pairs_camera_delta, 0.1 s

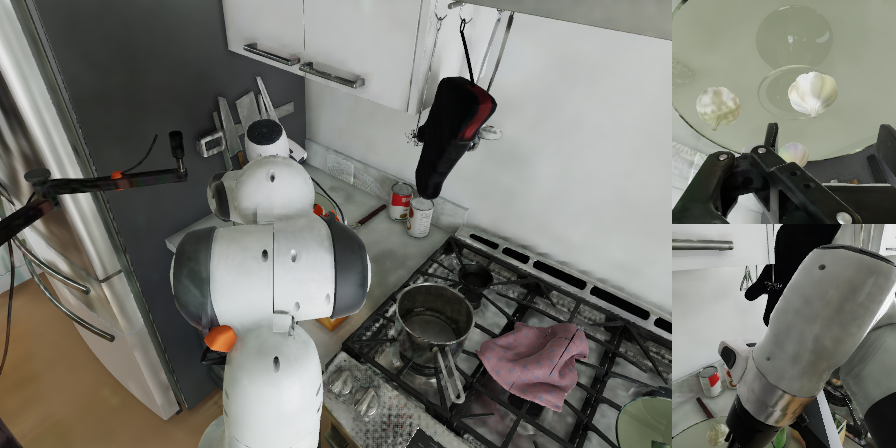R -155 -54 1138, -5 35 94, -100 4 -7, 74. Camera 892, 2 -78 -63

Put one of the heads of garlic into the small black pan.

position x=+2 y=+10 z=+1 rotation rx=-2.6 ry=+0.6 rz=+0.8
